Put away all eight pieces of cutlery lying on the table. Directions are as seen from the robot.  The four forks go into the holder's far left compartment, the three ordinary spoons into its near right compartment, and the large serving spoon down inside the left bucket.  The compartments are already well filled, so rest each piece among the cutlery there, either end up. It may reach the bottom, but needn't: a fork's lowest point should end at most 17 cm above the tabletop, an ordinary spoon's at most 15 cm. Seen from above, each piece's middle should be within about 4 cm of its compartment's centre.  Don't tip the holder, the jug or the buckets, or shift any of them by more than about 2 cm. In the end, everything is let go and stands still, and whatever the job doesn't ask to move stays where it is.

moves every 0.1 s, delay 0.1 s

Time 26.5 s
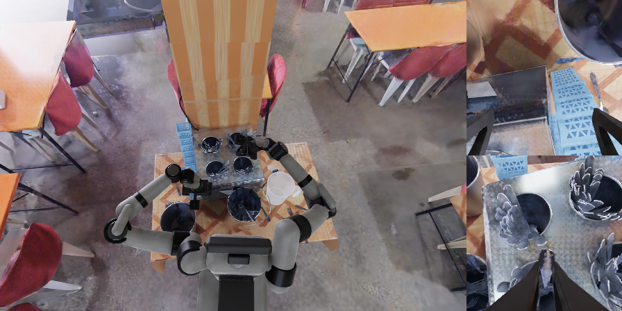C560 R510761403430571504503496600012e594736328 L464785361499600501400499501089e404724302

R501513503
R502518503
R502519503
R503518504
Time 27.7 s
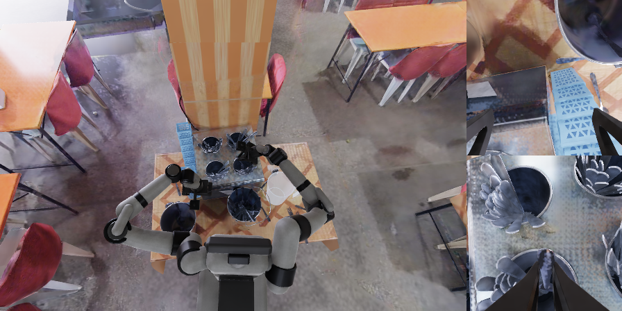C560 R512776405430571505503496600012e594742326 L464785361499600501400499501089e404724302

R501511503
R500510502
R499509502
R499508502
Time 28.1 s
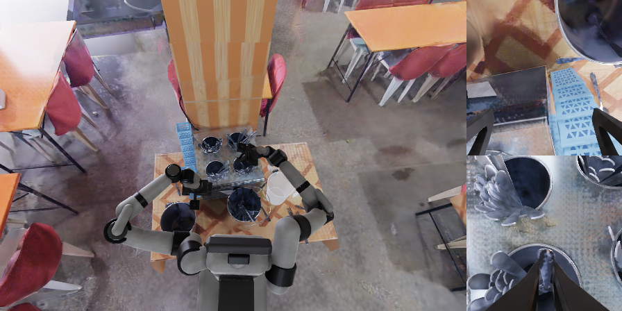C560 R513779405430571505503496600012e594743326 L464785361499600501400499501089e404724302

R500508502
R499507501
R499507502
R499507502
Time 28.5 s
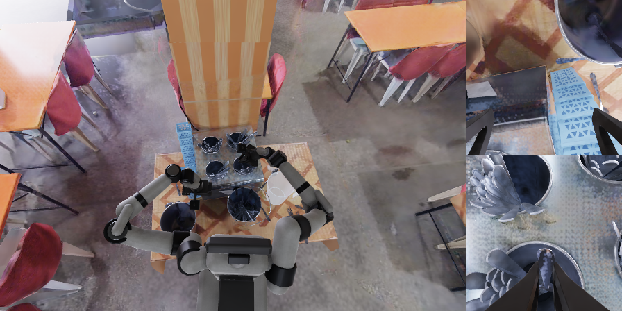C560 R513782405430571505503496600012e594744325 L464785361499600501400499501089e404724302

R499508501
R499507501
R499507501
R499507502
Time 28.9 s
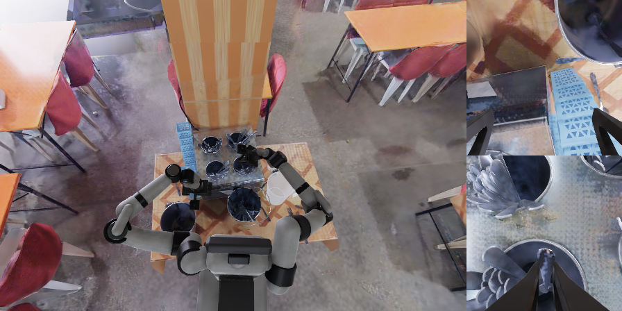C560 R513784405430571505503496600012e593745325 L464785361499600501400499501089e404724302

R499507502
R499507502
R499506501
R498504501
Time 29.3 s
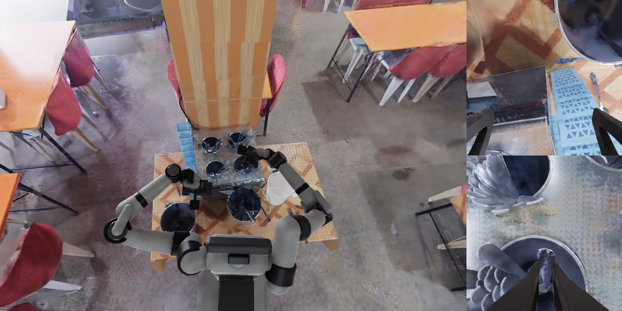C560 R514785406430572505503496600012e593746325 L464785361499600501400499501089e404724302

R498503500
R498503500
R498503500
R498502501
R498502500
R498502500
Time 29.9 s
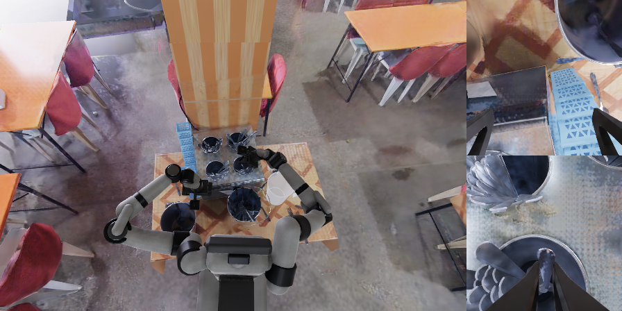C560 R514786406430572505503496600012e593746325 L464785361499600501400499501089e404724302

R498501500
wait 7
R500501499500500500514
R500501500
R500501500
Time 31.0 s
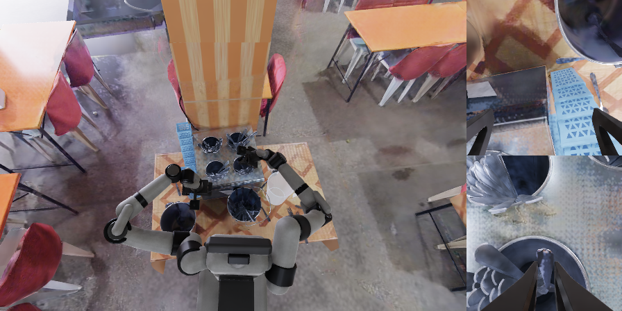C560 R513787406430571505503496600019e593747325 L464785361499600501400499501089e404724302

R501499502501500500491
R502500502
R502501502
R503501502500501500507
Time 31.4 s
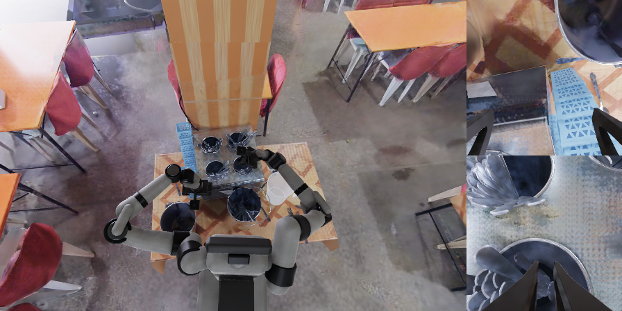C560 R513787405430571505503495600014e593747325 L464785361499600501400499501089e404724302

R503500502500501500507
R503499502
R503499502
R503499502
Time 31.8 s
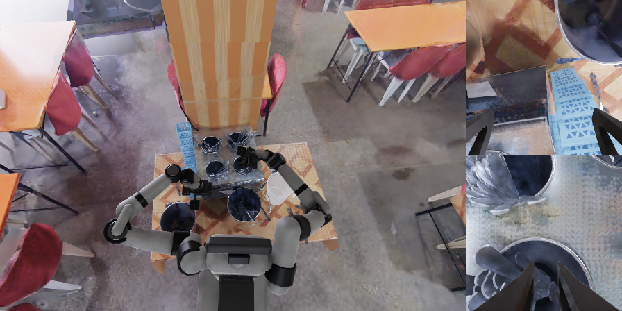C560 R513787405430571505503496600020e593747325 L464785361499600501400499501089e404724302

R503499502
R502500502
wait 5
R502493500500500499500
R504487499
R504483498501499498500
R505482498
R505484497500498498500
R505485497
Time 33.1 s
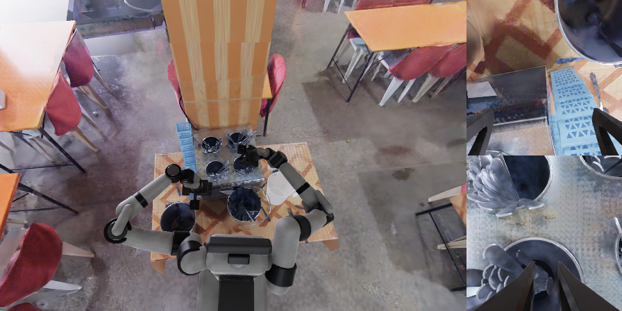C560 R514782405431572506502494600020e594744325 L464785361499600501400499501089e404724302

R505483497
R504484497500499499500
R506487494500497495500
R507489490500496493500
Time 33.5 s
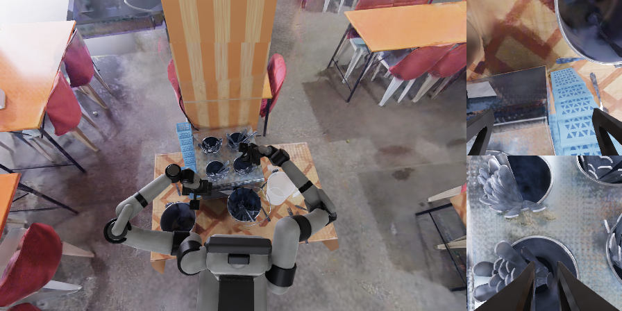C560 R516777404432573505501494600020e596741325 L464785361499600501400499501089e404724302

R508489489501495492500
R509491489501495492500
R509492490501496492500
R508494489502495492500
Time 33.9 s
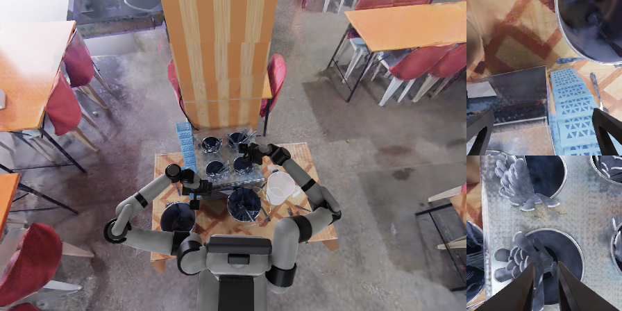C560 R519773401439579502495493600020e598735325 L464785361499600501400499501089e404724302

R509496487502494491500
R510497486501494490500
R510496487501495490500
R506496492501497494500
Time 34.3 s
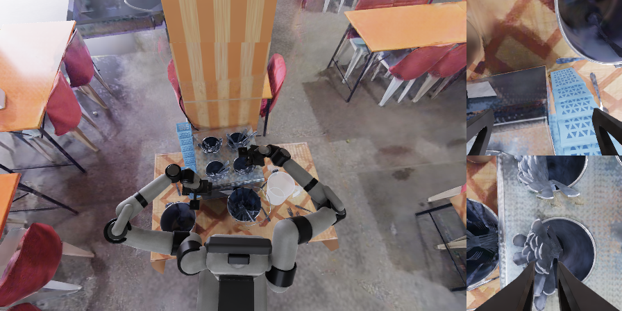C560 R521772396449586500487493599020e600730323 L464785361499600501400499501089e404724302

R507498491501497494500
R510501488501495492500
R510500485501494491500
R511499487502494491500
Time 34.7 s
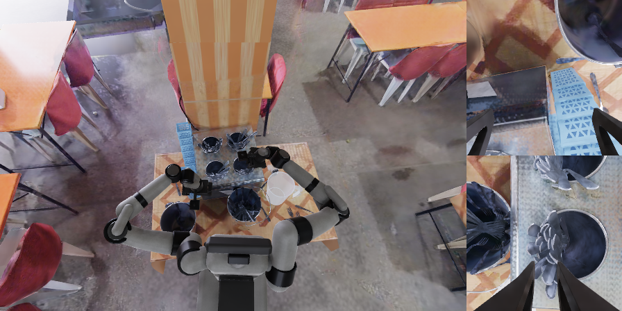C560 R524771392457590498481493598020e601725322 L464785361499600501400499501089e404724302

R508499490501496494500
R508501491501496494500
R509503489501495493500
R509503486501494492500
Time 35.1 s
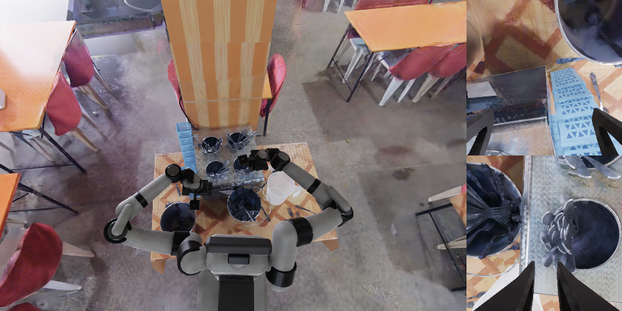C560 R527772388465594498475493597020e602722320 L464785361499600501400499501089e404724302

R510502487501494492500
R510502489501495493500
R510503489501495494500
R511504489501495494500e503485493
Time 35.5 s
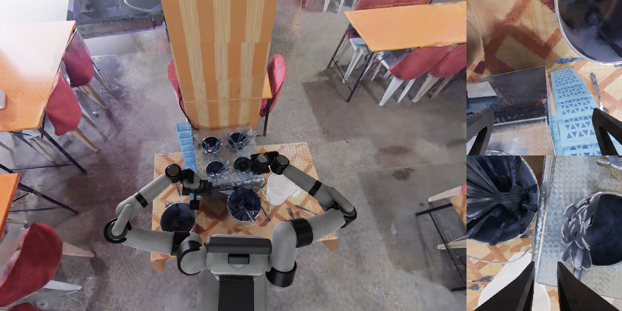C560 R531773384474597497468494595020e604718318 L464785361499600501400499501089e404724302

R511506488500495493500e502483493
R511504490501495493500
R511503492502495494500
R509503492502496495500
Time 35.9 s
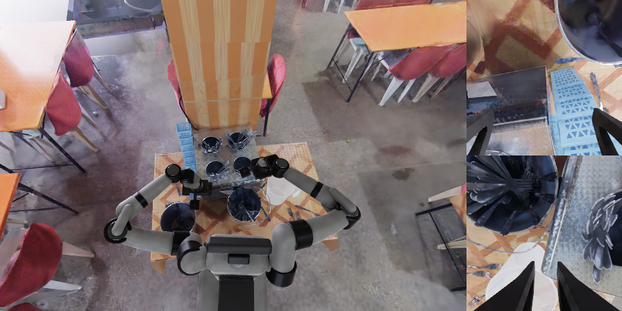C560 R534776379483598496461497592020e604714316 L464785361499600501400499501089e404724302

R508504491501496495505
R509506491501495495505
R511508490500495495500e500487494
R511508489500496495500e500486494
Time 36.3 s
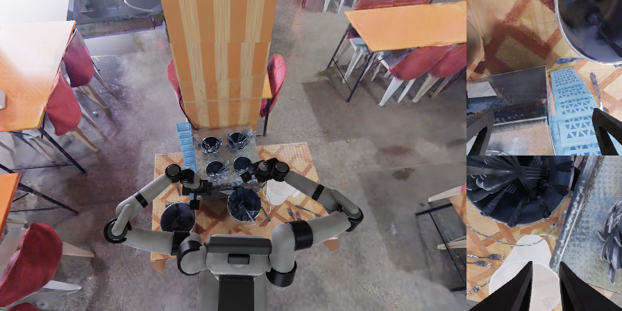C560 R537779376489599496455499589024e605712314 L464785361499600501400499501089e404724302

R511504493502496495500
R511504494502496495500
R508506492501496496500
R508507492500496496500
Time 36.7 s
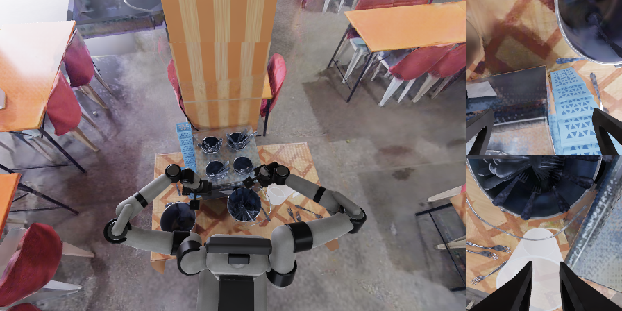C560 R541782372496600496451501587024e606709312 L464785361499600501400499501089e404724302

R509507493501496496500e499491495
R510508491500496496500e499490495
R511506494501496496500
R512506497502496495500
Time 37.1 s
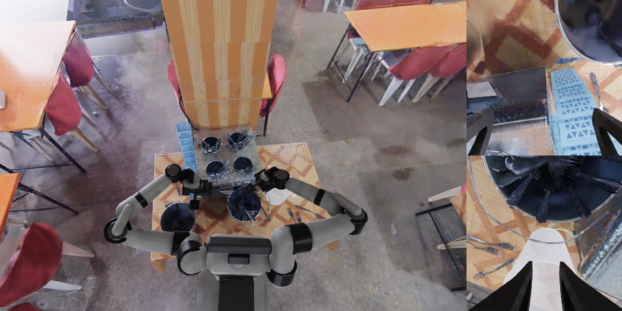C560 R544786368501600496446504584024e606707310 L464785361499600501400499501089e404724302

R511508493501496496500
R510509491501496496500
R509507493501496497500
R508507492500496497500
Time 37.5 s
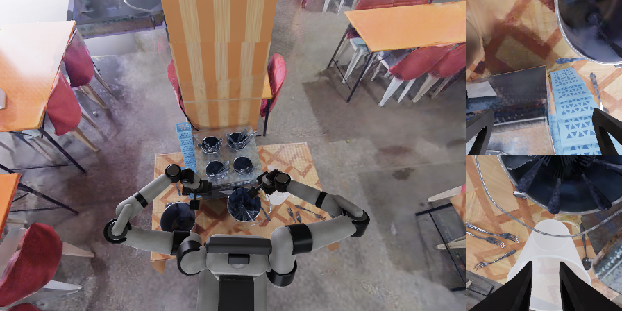C560 R548789366507600497442506581024e606706308 L464785361499600501400499501089e404724302

R509507493501496497500e499493495
R509509491501495497500e499492495
R510507495501495497500
R512506497502496497500
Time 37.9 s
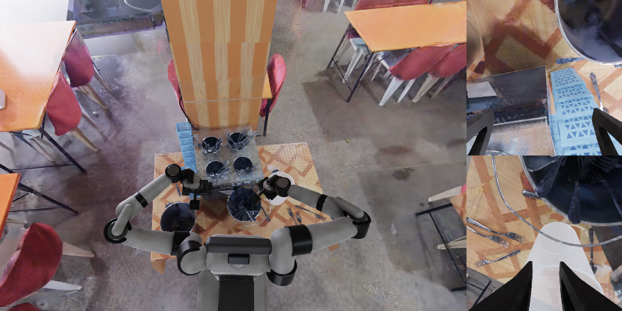C560 R551793362510599498437508577024e606705306 L464785361499600501400499501089e404724302

R512508495501496497500
R511509492500496497500
R510509493501496497500
R507506494501498498500
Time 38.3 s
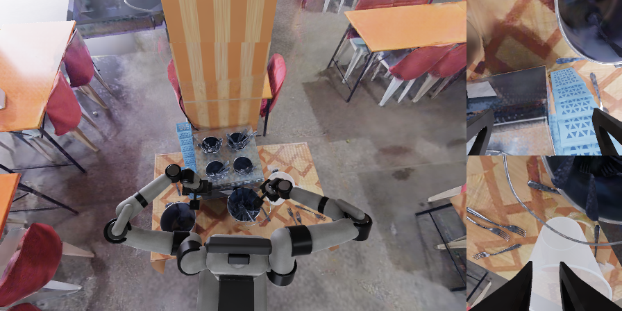C560 R555795361514599500433510574024e607704304 L464785361499600501400499501089e404724302

R507506495500498498500
R507507494501496498500
R509510491501495498500e499495496
R511511491500495498500e499494495
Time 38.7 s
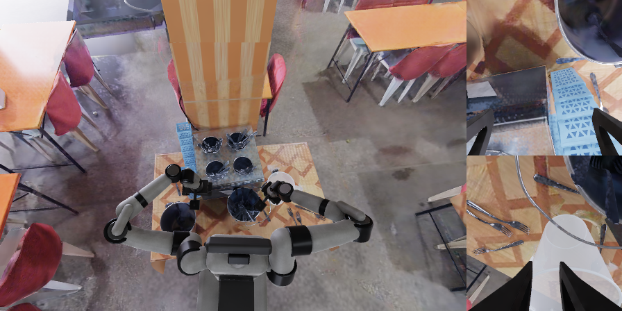C560 R558799358517599502431511571024e607704303 L464785361499600501400499501089e404724302

R511507496501495497500
R511505499503496497500
R510508493501496498500
R511510492501495498500
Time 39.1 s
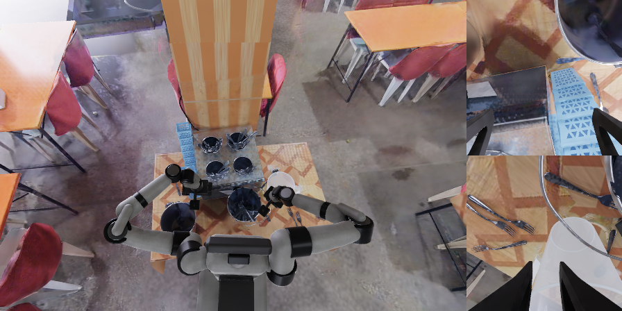C560 R562802356520598504427512567024e607703301 L464785361499600501400499501089e404724302

R507505496501497498500
R508507495500497498500
R509508495501496498500
R511511492501495498500
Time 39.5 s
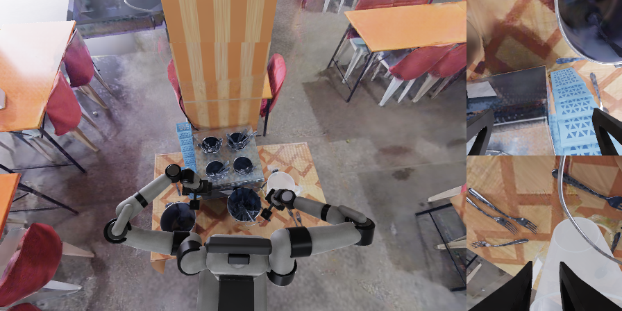C560 R564805355522597507423513563024e607702300 L464785361499600501400499501089e404724302

R511512491500495498500
R511511493501495498500
R511511493501495498500
R511511492501495499500
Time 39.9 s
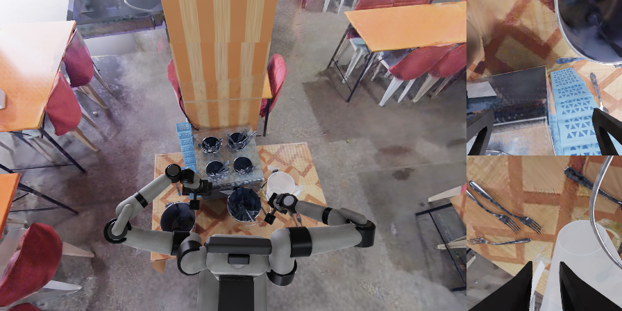C560 R568809352524597510419514557024e608703299 L464785361499600501400499501089e404724302

R509509494500497499500
R509509494500496499500
R509511495501494499500
R510513492501494498500
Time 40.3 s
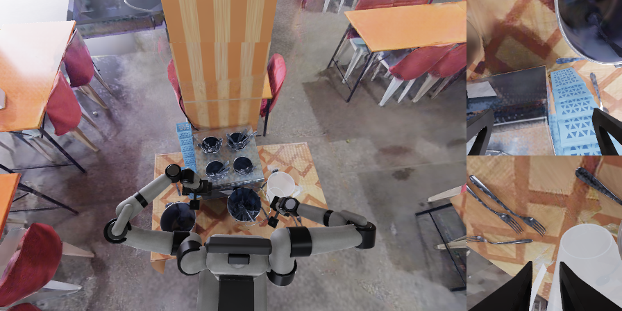C560 R571812351524596513416514552024e608703297 L464785361499600501400499501089e404724302

R510513492501494498500
R509512493501493499500
R510512494501494499500
R507508495501496499500
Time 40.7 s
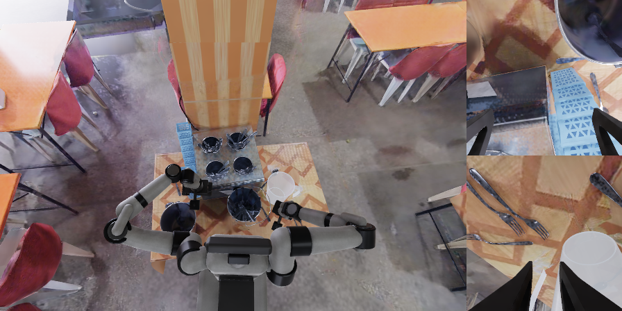C560 R575817348525595518412514545024e608704297 L464785361499600501400499501089e404724302

R505509495501495499500
R506511496502493500500
R508515494501492500500
R506515493501492499500
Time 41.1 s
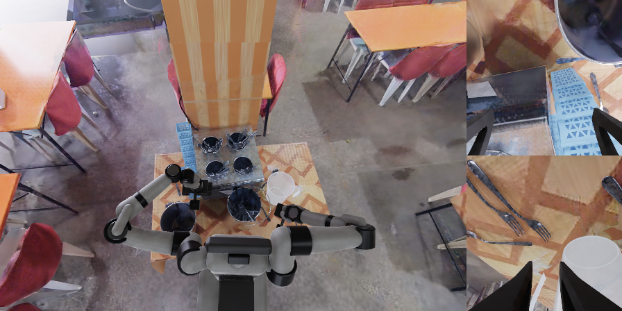C560 R577821348524595523408514538024e609705296 L464785361499600501400499501089e404724302

R505513494501492499500
R503514495501491500500
R501514498502490501500
R500516496502489501500
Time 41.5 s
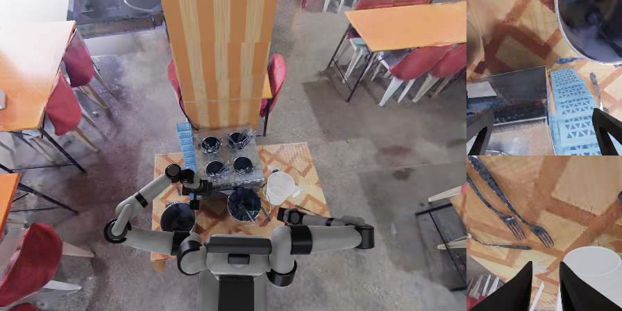C560 R580826346522594528405514528024e609707297 L464785361499600501400499501089e404724302

R499516495501490500500
R497515497501490501500
R494514499502488502500
R494515499503487501500
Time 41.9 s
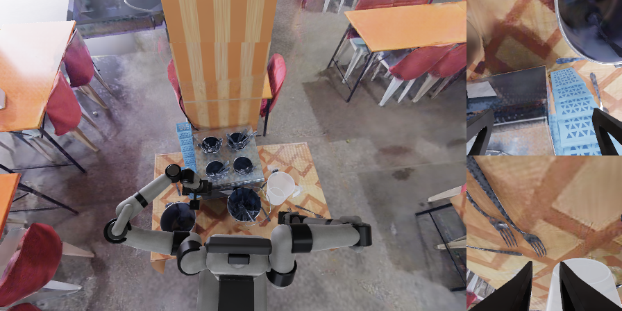C560 R580832346517593533402513513024e609710299 L464785361499600501400499501089e404724302

R495513498502491501500
R491511500501491502500
R489510502502490502500
R488512501503488502500
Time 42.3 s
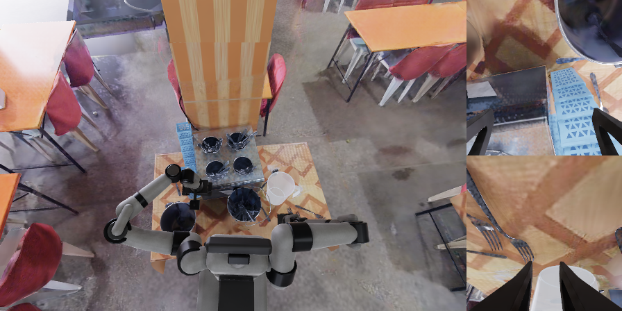C560 R578836346510592537401511500024e608713301 L464785361499600501400499501089e404724302

R489511499502491502500
R489509500501492502500
R486507502502490503500
R484508503503489503500
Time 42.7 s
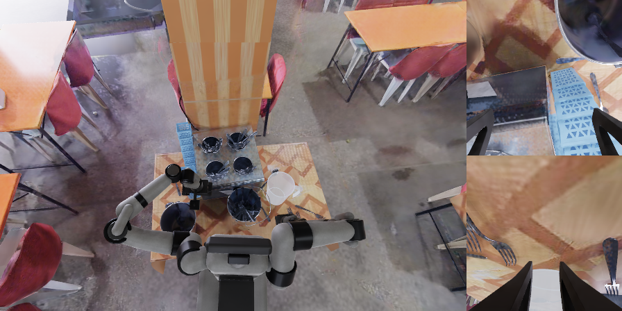C560 R575840347503591541401509487024e607716304 L464785361499600501400499501089e404724302

R485508501502490503500
R484506501502491503500
R484504503502492503500
R484504502502492502500
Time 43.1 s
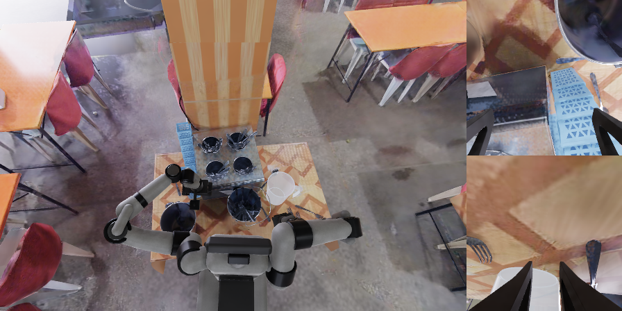C560 R570842349494590544403506475024e606719306 L464785361499600501400499501089e404724302

R486503502502493502500
R487502502502494503500
R490503501501494502500
R490502501501495502500
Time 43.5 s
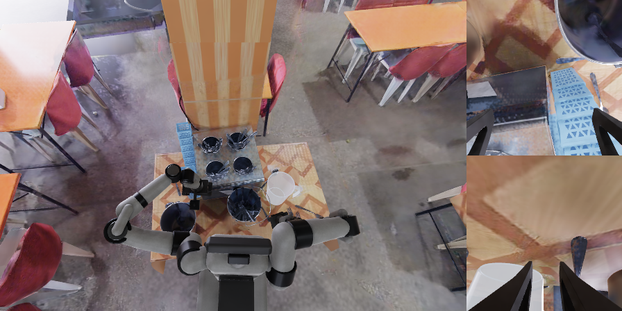C560 R565843350488588546406505466024e605721308 L464785361499600501400499501089e404724302

R490500501501496502500
R490499501501496502500
R492499502501497502500
R492499502501497501500
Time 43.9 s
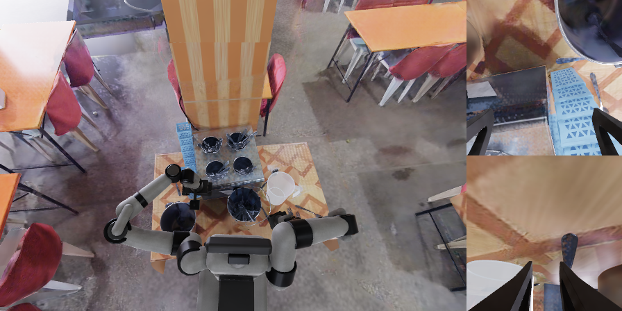C560 R562843351484587546408503462024e605722309 L464785361499600501400499501089e404724302

R493499502502497501500
R493499502502497501500e501503498
R494499501501497501500
R494500500500498502500
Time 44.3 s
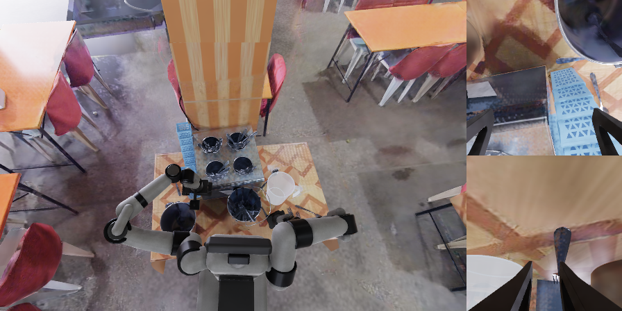C560 R559843352481586547409503458024e605723310 L464785361499600501400499501089e404724302

R496500499500498501500
R497500500
R495499501501498501500
R494499502501498501500
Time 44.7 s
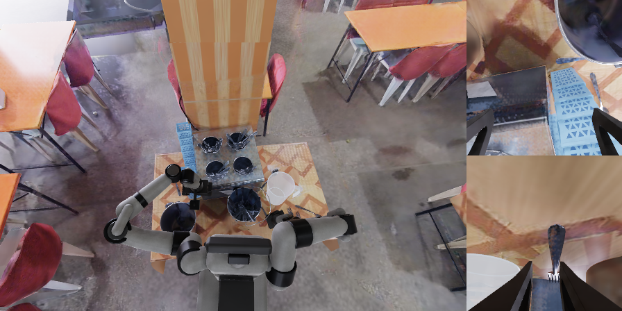C560 R558843352479586547410501456024e605723310 L464785361499600501400499501089e404724302

R494499502501497501500
R494499502501497502500
R494499502501498502500
R496499502
